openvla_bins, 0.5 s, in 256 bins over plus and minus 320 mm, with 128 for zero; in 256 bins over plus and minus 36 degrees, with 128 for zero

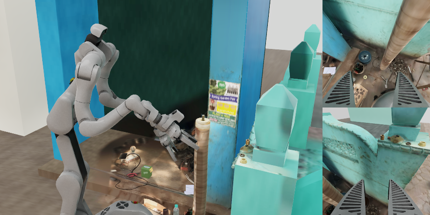R 181 193 1793, 80 55 24, 4 35 -94, 66. L 100 330 2341, 49 83 26, -10 35 -93, 119. Base. Camera 1885, 0 -94 -34

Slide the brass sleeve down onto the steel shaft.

150 106 122 131 114 118 97 128 128 128 128 128 128 253 128 128 128
